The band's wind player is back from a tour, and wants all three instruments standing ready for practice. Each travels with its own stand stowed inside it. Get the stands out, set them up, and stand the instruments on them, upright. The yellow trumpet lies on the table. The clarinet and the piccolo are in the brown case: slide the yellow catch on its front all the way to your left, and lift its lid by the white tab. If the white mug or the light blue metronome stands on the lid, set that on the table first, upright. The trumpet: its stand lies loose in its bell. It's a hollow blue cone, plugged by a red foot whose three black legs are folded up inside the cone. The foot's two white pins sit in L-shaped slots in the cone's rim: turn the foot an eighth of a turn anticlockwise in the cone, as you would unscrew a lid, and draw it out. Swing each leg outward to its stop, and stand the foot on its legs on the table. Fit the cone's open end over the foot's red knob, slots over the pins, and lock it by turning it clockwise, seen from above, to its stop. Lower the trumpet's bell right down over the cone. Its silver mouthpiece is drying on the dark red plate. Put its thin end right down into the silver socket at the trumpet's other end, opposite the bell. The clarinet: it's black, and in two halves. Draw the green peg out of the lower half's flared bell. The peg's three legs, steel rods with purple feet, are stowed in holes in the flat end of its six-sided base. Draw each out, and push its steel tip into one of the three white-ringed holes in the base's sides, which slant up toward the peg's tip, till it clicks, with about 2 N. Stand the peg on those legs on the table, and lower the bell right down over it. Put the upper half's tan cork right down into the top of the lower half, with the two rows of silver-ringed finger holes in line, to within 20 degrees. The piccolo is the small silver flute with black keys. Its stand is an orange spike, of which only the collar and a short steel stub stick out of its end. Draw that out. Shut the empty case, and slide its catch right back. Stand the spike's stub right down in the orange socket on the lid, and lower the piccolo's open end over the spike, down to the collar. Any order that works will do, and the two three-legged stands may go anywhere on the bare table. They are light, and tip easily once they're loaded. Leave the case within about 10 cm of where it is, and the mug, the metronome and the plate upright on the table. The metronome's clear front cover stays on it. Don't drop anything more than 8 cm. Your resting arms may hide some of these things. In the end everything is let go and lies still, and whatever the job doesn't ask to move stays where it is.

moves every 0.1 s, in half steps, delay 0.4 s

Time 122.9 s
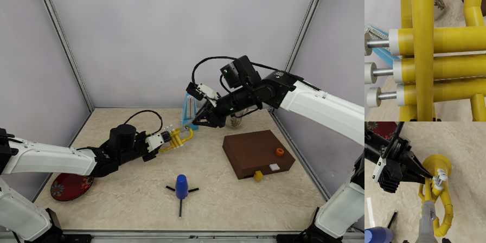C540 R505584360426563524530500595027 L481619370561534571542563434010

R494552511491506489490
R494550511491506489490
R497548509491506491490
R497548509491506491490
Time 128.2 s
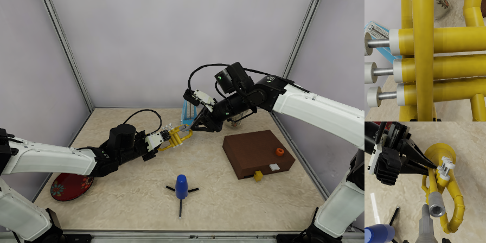C540 R505591360429567521532504595027 L480619371560533573544562435010

R489482503504498508490 L504506493
R489484503504498508490 L504508495
R491484503504498506490 L502508494
R491486503504498506490 L502510494498504506491
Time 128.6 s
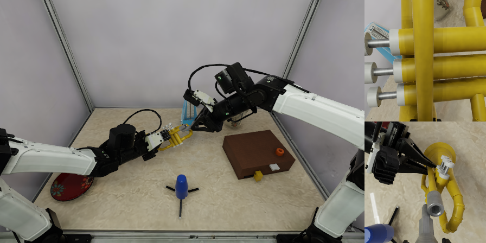C540 R505591360429567521532504595027 L480619371560532573544562436010

R492488504 L503512492498504506491
R494488504 L503512492498504506491
R496490505 L502512494498502506491
R498492506 L502512494
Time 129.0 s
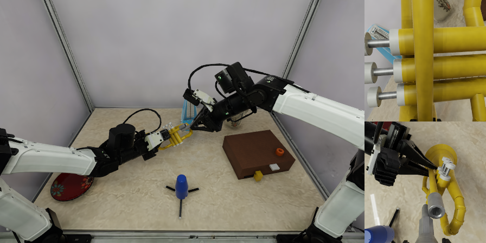C540 R504590360428566521531504595027 L480618371561531573545563436010

R502494507 L502512494
R505500504 L501508496
R510508495496502494490 L497502503
R509510491494500494490 L492496510499492496491
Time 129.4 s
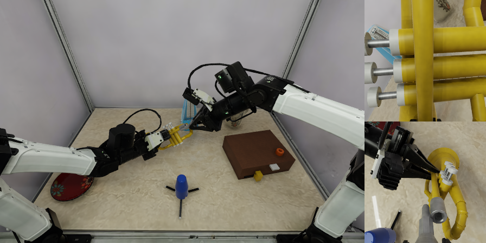C540 R503589360425563520530504595027 L480618371561532573543564436010

R509510491494500494490 L492496510499492496491
R509510491494500494490 L492496510499492496491
R507508492496500494490 L493496508499494496491
R504504495 L493496508499494496491
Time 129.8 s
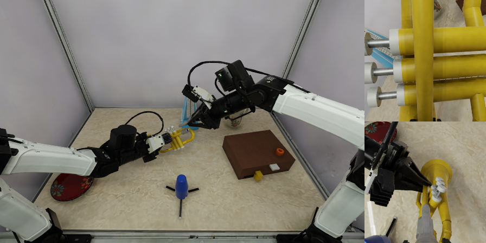C540 R502587361425562523531502595027 L482620369563534570539564434010

L496496505
L499496504
L499496502
hold
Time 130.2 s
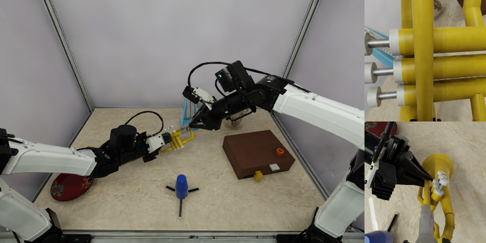C540 R503589360427564522531503595027 L481620369562534570540563434010

hold
hold
R511498499
R520492496499502497490
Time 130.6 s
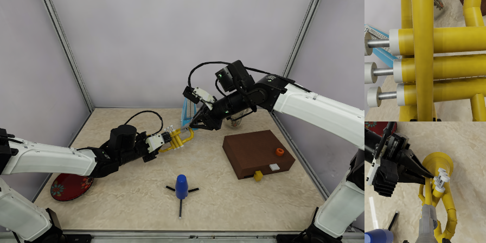C540 R504588360427564522531503595027 L481620370562534571541563434010

R520492496
R530486493
R539482492499502496490
R546480490500504494490
R551478487500504494490
R543482485500504494490
R535488484
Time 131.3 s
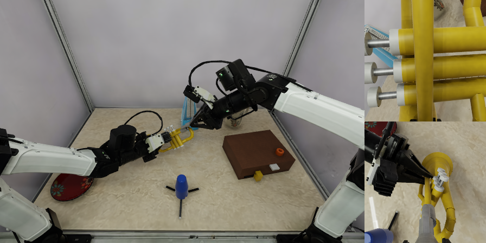C540 R504588361427564522532503595027 L481620370562534571541563434010

R525490483
R515484488
R512482489 L500504500
R511478491 L500504500
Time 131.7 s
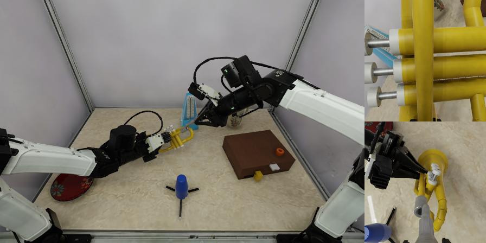C540 R509587361429567523534503594027 L481619370562532571542563435010

R509478492505498504490 L500504500
R506482494 L500504500
R503492499
L500504500
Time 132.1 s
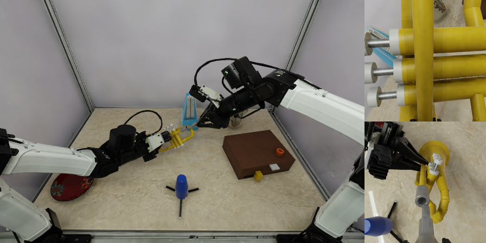C540 R510587360430568523534504594027 L481619370562532571542563435010

R497506501 L500504500
R497506501 L500504500
R496506501
R496506499
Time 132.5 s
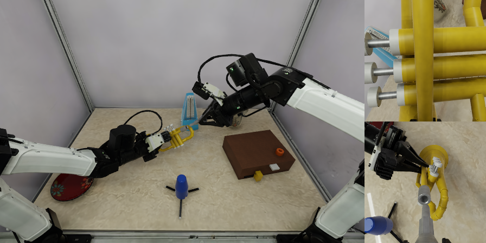C540 R511584359429566524534501594027 L481619370562532571542563435010

R496506501
R497506501
R497506501
R498504499
R496506499
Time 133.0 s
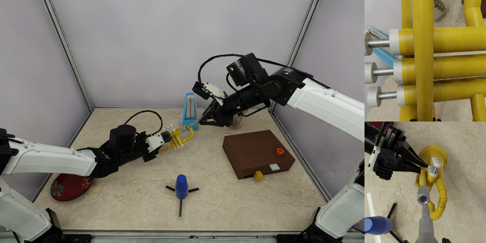C540 R511584359429566524534501594027 L481619370562533571542563434010

R496504499
R498504499
R497504501
R497504501
R497504501
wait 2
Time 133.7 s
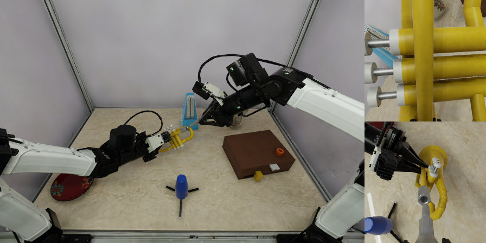C540 R511584359429566524533502594027 L481619370562533571542563434010

hold
hold
R497504501
R495508503
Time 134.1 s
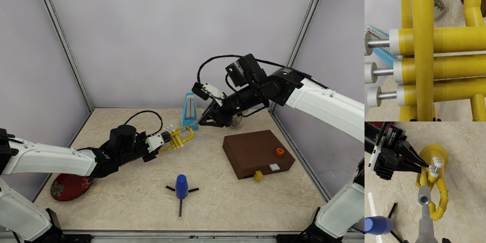C540 R511585359429567523533502594027 L481619370562533571542563434010

R489512501500496500490
R485516499
R487518500
R491514501
R494510500
R494510498
R496510499
R496510499
R496508499
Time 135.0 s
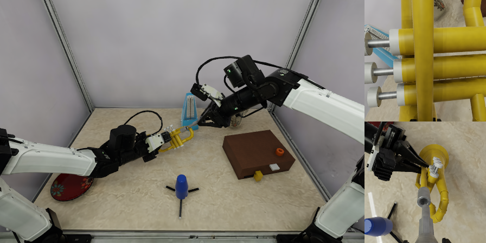C540 R510586360429567523533502594027 L481619370562533571542563434010

R496502499
hold
hold
hold
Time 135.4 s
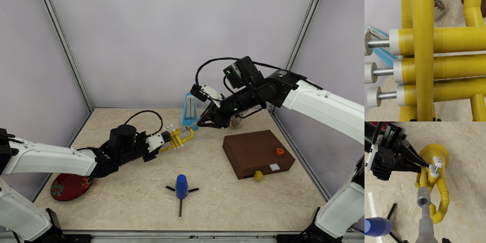C540 R510587360429567523533503594027 L481619370562533571542563434010

hold
hold
hold
hold
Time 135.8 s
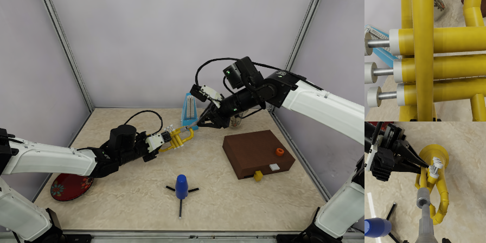C540 R509587360429567523532502595027 L481619370562533571542563434010

hold
R501502498
R501502496
R501502496
hold
hold
hold
hold
hold
R500496500
R500496500
R500496500
R500496500
hold
hold
R502496501
R502496501
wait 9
R499500502
R497502501
R495504503
R492506504
R490510505
R490512505
R485518506
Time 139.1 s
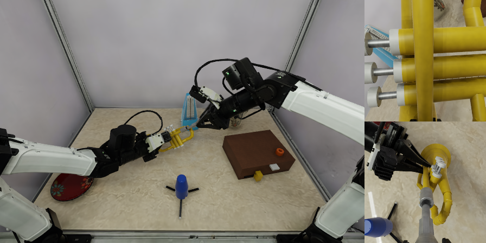C540 R509587360429566522532502595027 L481619370562533571542563434010

R485522508
R485526508
R484532511
R481536513496502494490
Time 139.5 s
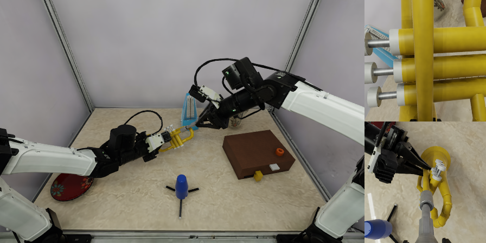C540 R508587360428566523532502595027 L481619370562533571542563434010

R481536513496500494490
R478540514496500494490
R475544513496500494490
R475544511496500494490 L503498497
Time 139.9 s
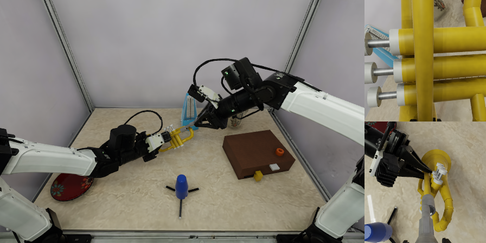C540 R507586360427564523531501595027 L481619370561533571542563435010

R476544509494500494490 L504498495
R478542508493500496490 L504498495
R500500500500500500490 L506496494
L506496494
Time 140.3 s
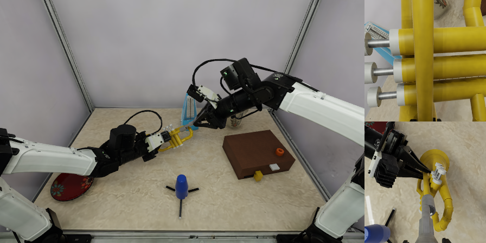C540 R506587361427564525532500595027 L480620371560534572543563435010

L506496494
L506496496
L504496495
L503496497
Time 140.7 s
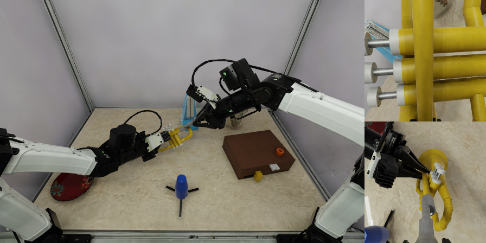C540 R506587361427564525532500595027 L480620371560534572543563435010

L503496497
R504502499 L503496497
R511500499496500499490 L503496497
R515498499 L503496497
R520498498 L503496499
R521498494495498496490 L500498500
R523498493493498496490
R525500494494498494490 L495500503
R521498494496498494490 L494500504
R516494495 L492502504
R511490497 L492504504
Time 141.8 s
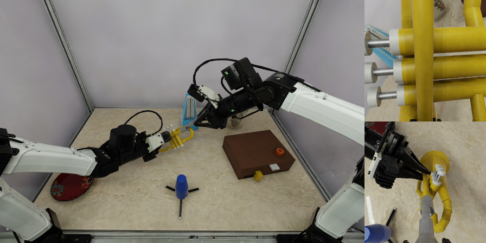C540 R508586360427565524532501595027 L481619370562533571542563434010

R511490497 L492504504
R511490497 L492504504
R511490499 L492504504
R509490499 L493504502
